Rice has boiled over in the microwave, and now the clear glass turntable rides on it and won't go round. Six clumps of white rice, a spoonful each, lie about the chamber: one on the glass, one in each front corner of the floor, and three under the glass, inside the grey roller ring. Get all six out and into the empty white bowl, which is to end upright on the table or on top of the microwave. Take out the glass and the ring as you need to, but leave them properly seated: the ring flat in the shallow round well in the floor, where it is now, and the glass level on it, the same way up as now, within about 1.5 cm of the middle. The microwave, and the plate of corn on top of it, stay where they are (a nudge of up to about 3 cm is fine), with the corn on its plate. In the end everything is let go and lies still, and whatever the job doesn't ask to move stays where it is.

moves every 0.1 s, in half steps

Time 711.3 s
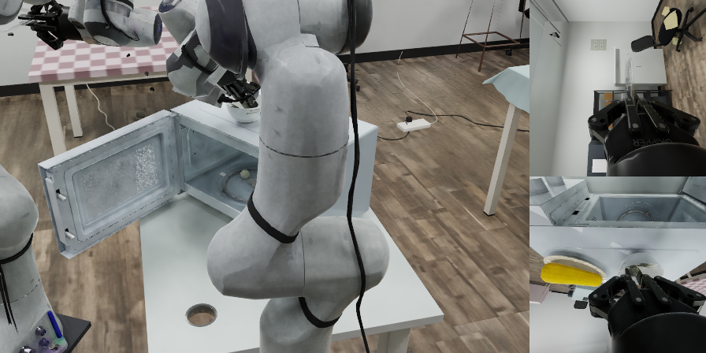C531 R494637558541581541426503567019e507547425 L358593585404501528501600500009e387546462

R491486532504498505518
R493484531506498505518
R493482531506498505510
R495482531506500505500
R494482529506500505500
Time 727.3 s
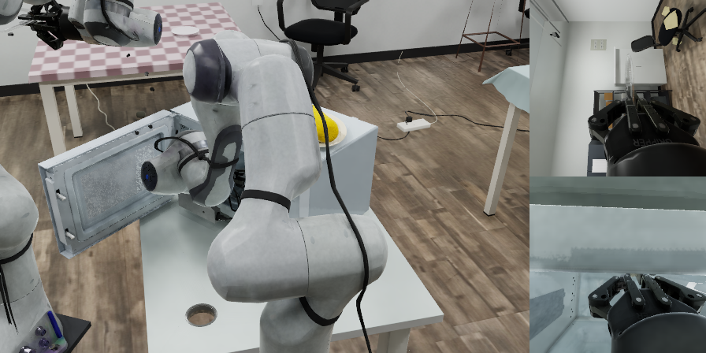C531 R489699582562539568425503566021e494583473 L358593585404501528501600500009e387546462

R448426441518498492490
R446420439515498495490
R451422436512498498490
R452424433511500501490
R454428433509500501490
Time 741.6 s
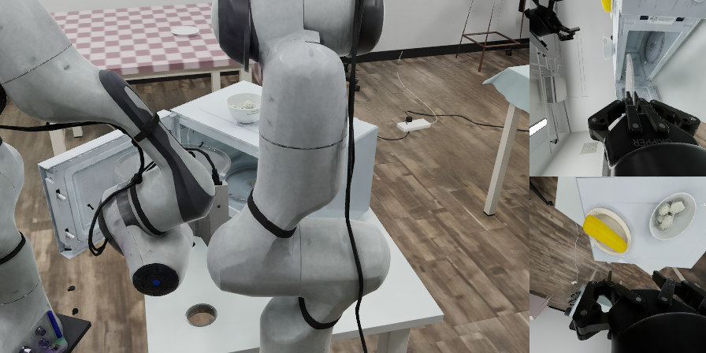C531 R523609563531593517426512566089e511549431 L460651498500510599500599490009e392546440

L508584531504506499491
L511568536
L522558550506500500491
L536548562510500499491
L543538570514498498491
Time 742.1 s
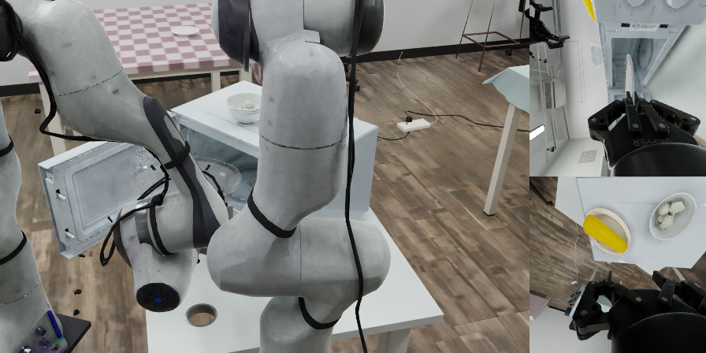C531 R523609563531593517426512566089e511549431 L465664504506509599499600491009e411550446

L545538576516498497491
L545540578516498497491
L545540576516498497491
L543538579514502498491
L544534581511504496491
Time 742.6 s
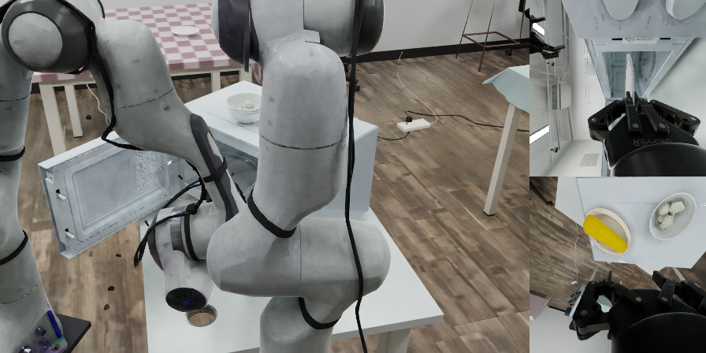C531 R523609563531593517426512566089e511549431 L476672517509502600499600498009e427558454

L539528578510506497491
L536520581505512496491
L536518583501518497491
L528516577497520499491
L526518578493522498491
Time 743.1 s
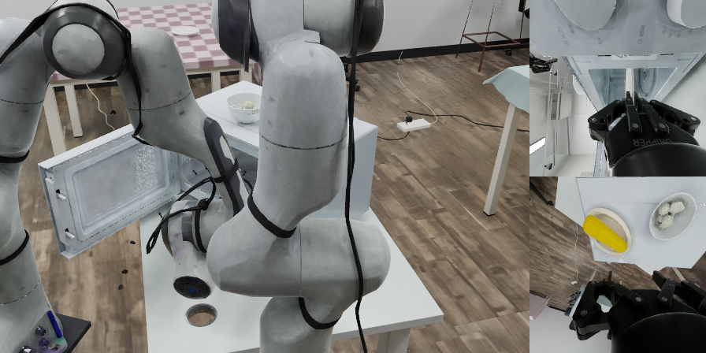C531 R523609563531593517426512566089e511549431 L485676530519500598499600500009e433563461

L526518576491524499491
L518516564491520499491
L510520558489518499491
L505522549488518502491
L502522541488516502491
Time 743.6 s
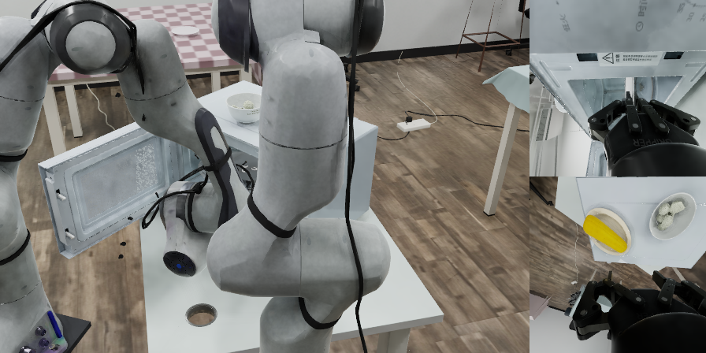C531 R523609563531593517426512566089e511549431 L492681541535506593496600494009e431563467

L495514531489510499491
L492512528489508499491
L493510523489508499491
L492510521489508499491
L488508523491506499491
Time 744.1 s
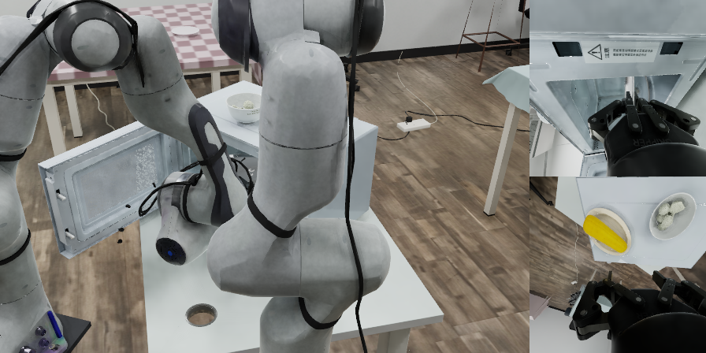C531 R523609563531593517426512566089e511549431 L494685546544513589493599489009e429563470

L488504523491504499491
L488504523491504499491
L490506522491504499491
L488502521493502498491
L486500517495500497491
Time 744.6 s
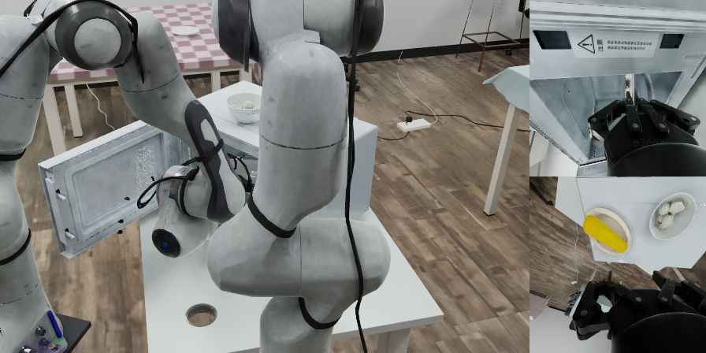C531 R523609563531593517426512566089e511549431 L494687548547517587490599486009e428563472

L485498513495498497491
L486498509495498497491
L486496509494498495491
L486496509496498495491
L486494509
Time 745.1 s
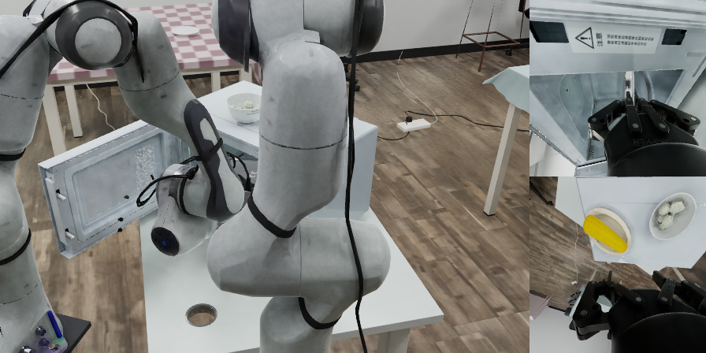C531 R523609563531593517426512566089e511549431 L494687549547517586491598485009e428563472

L489494505
L492494500
L495494497
L496494495
L496494495
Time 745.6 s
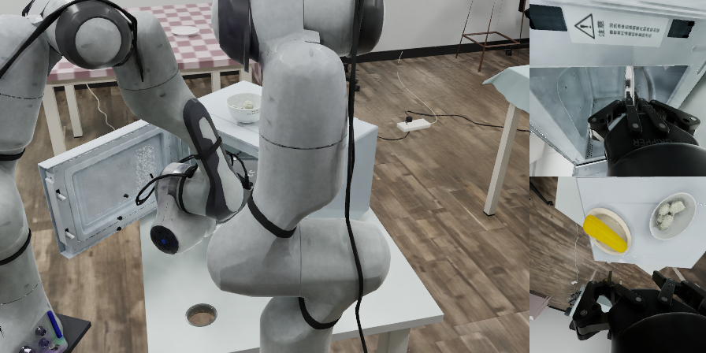C531 R523609563531593517426512566089e511549431 L493687550547517587492598484009e428563473

L496494495
L496496495
L497496497
L499498496
hold
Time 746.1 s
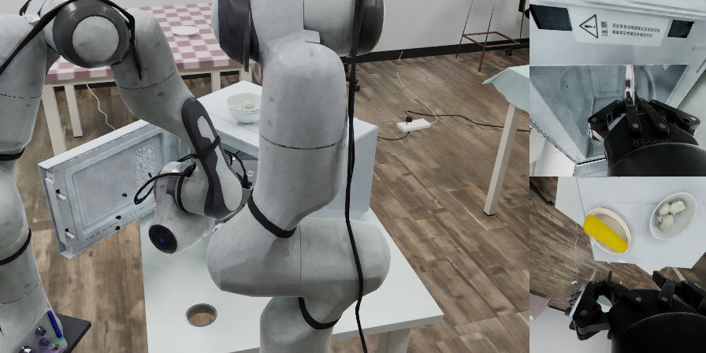C531 R523609563531593517426512566089e511549431 L492686550547518587492598484009e427562472

hold
hold
hold
L503496501495500504514
L503490503490500507513
L504494505486500509516
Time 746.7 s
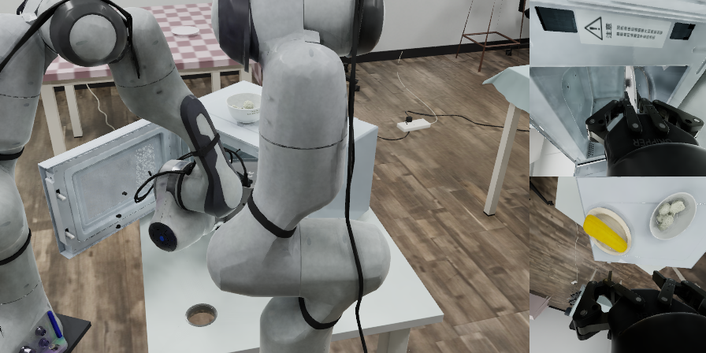C531 R523609563531593517426512566089e511549431 L493685549547519586492598482020e426561472

L502504506485500511506
L500524506479500515508
L499542504472500519505
L501552502471500520510
L501552502471500520500
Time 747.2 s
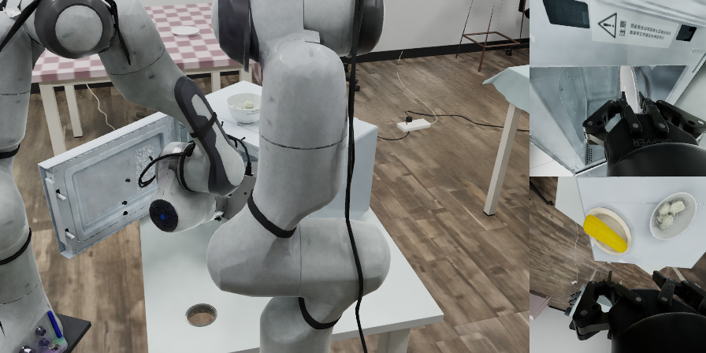C531 R523609563531593517426512566089e511549431 L492686549546533583486594470033e421558471

L496544493478500515505
L491538484483500514500
L485534473488500510500
L481530466490498509500
L477526459492498507500
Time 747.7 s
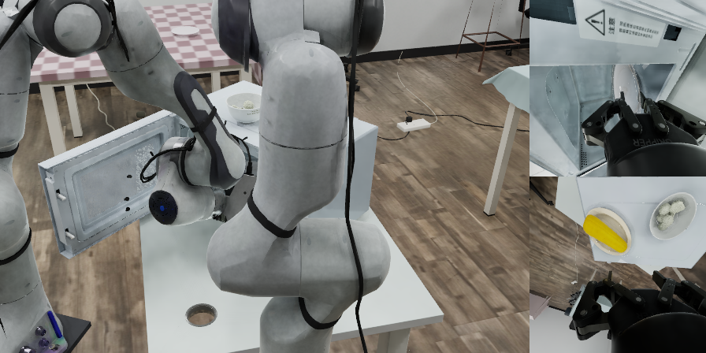C531 R523609563531593517426513566089e511549431 L491689547545540580481592464035e420557471

L474522451492498507500
L472500444493494504512
L471482440495490504512
L467456435497484503528
L465438434499482503517
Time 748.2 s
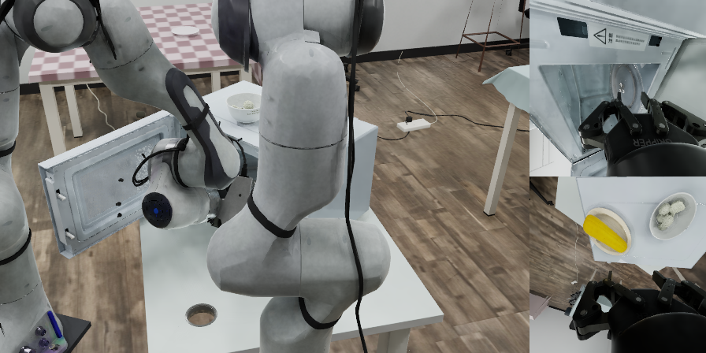C531 R523609563531593517426513566089e511549431 L487686540541542581483591462054e415553466

L460432433499482503533
L456434434499482504520
L460452445497484505524
L467466456497488505511
L476490470495492506507
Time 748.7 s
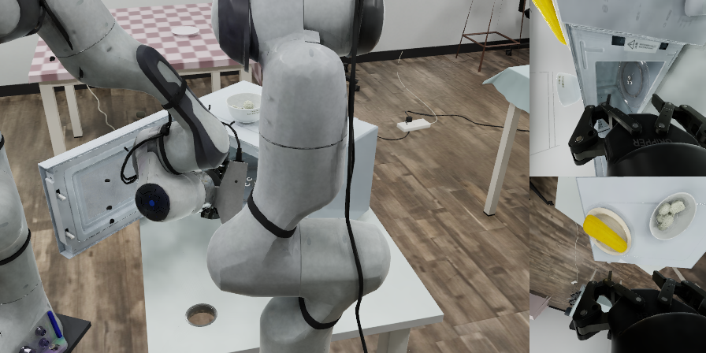C531 R523609563531593517426512566089e511549431 L482672531534539585487592463088e401547456

L485508479495494506500
L491520484494496506500
L496526487494496506500
L498526488494496506500
L498526488494496506500
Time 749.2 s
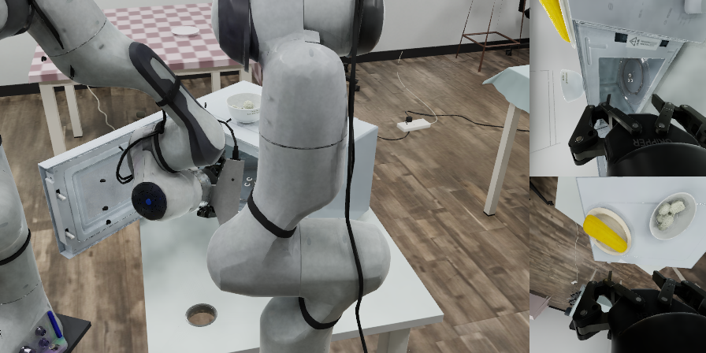C531 R523609563531593517426512566089e511549431 L480671530533540586487592463088e399546454

L501524489494498506500
L504522492495500504500
L505518496
L504514501
L504510501
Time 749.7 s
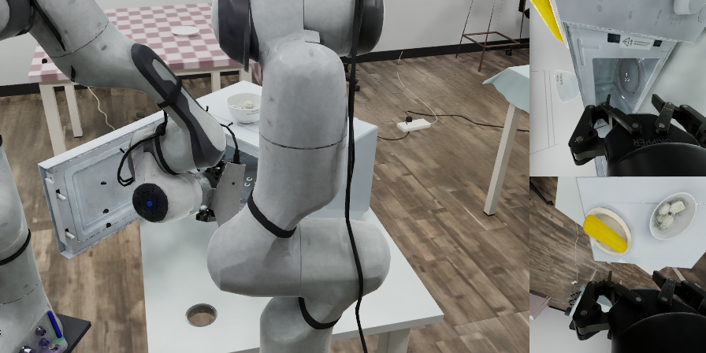C531 R523609563531593517426512566089e511549431 L480673529532542585485591461088e399547454

L507506502
L509500503
L509498503
L505498503
hold
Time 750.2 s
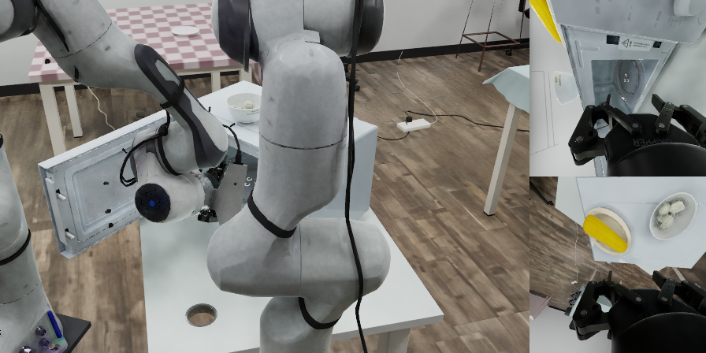C531 R523609563531593517426512566089e511549431 L481673529532542585485591460088e400547455

hold
hold
hold
hold
hold
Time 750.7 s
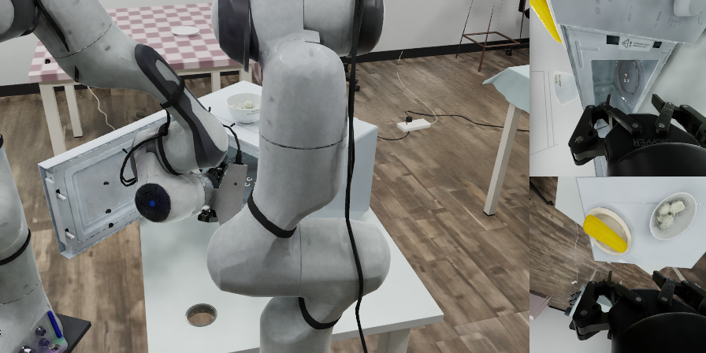C531 R523609563531593517426512566089e511549431 L481673529532542585485591460088e400547455

hold
hold
hold
hold
hold
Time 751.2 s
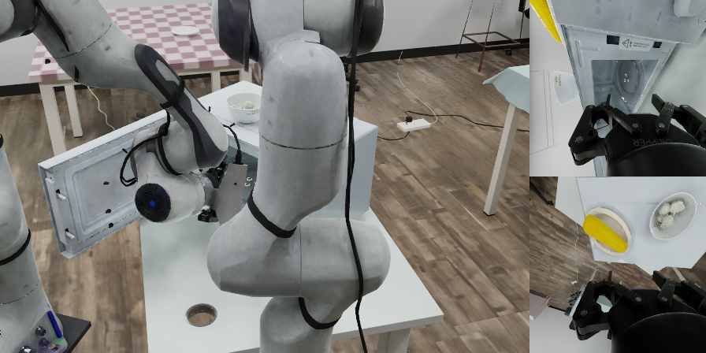C531 R523609563531593517426512566089e511549431 L481673529532542585485591460088e400547455

hold
hold
hold
hold
hold
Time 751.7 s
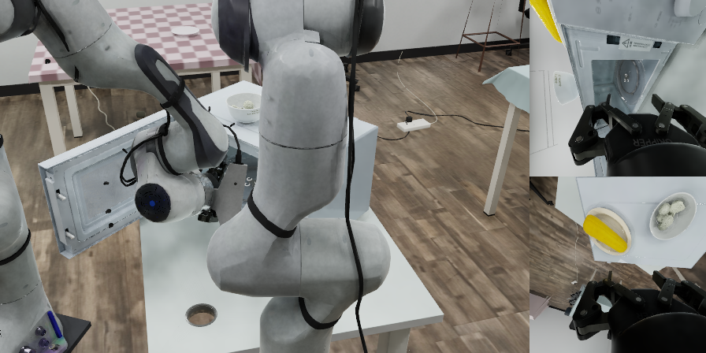C531 R523609563531593517426512566089e511549431 L481673529532542585485591460088e400547455

done
